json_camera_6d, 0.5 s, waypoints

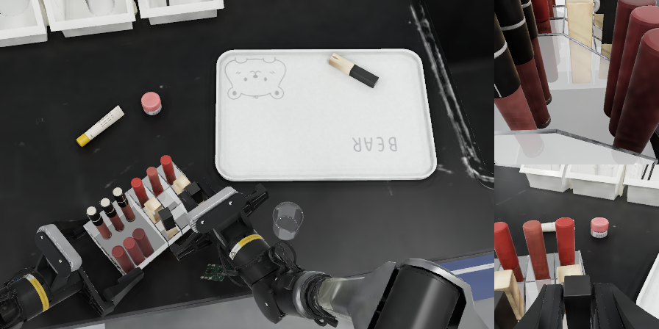R -77 45 946, -57 -57 59, 80 -56 22, 16. L -210 133 973, 68 -38 62, 66 68 -32, 93. Camera 968, 0 -41 -91
{"right": {"position": [-0.077, 0.045, 0.946], "rotation": [-0.212, -0.597, -0.774, 0.797, -0.564, 0.217], "gripper": 0.016}, "left": {"position": [-0.210, 0.133, 0.973], "rotation": [0.305, -0.630, -0.714, 0.663, 0.679, -0.316], "gripper": 0.093}}

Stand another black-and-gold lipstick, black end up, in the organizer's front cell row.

{"right": {"position": [-0.078, 0.049, 0.948], "rotation": [-0.204, -0.593, -0.779, 0.793, -0.567, 0.224], "gripper": 0.001}, "left": {"position": [-0.210, 0.133, 0.973], "rotation": [0.304, -0.630, -0.714, 0.663, 0.679, -0.316], "gripper": 0.086}}
